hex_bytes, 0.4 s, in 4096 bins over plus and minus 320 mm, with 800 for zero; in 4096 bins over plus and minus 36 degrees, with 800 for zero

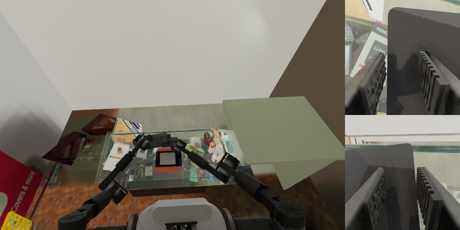R -69 1230 769, -28 57 77, 96 15 24, 26. L -251 1229 736, 0 89 45, 96 -13 24, 28. Camera 1268, -1 77 64, 100 2 0

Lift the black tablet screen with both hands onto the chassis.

82A8017E782F7F184EB238168047D67A98067D7A6E
